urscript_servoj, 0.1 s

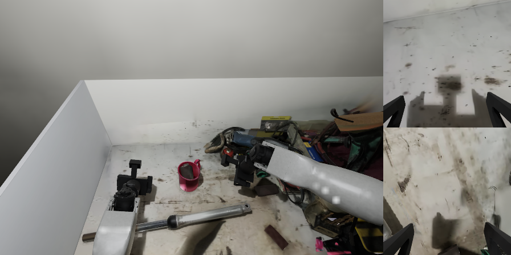R joints -50 -44 77 87 -14 -45 40, 604 -145 116, 20 22 -96, 95 -27 13, 77. L joints -6 8 0 -98 1 41 0, 596 286 108, 79 7 -61, -1 -99 -13, 89. Torso joints -204. Base. Camera 156 62 836, 72 -1 -69, 0 -100 1
servoj([-0.8802, -0.7700, 1.3356, 1.5248, -0.2468, -0.7906, 0.6918]) # right
rq_move(38) # right
servoj([-0.1026, 0.1459, 0.0033, -1.7149, 0.0141, 0.7092, -0.0003]) # left
rq_move(2) # left
set_torso([-0.204])
set_base([0.000, 0.000, 0.0000])

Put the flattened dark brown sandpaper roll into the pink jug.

servoj([-0.9254, -0.7781, 1.4012, 1.5054, -0.1871, -0.7466, 0.7801]) # right
rq_move(35) # right
set_base([0.000, 0.000, -0.0002])
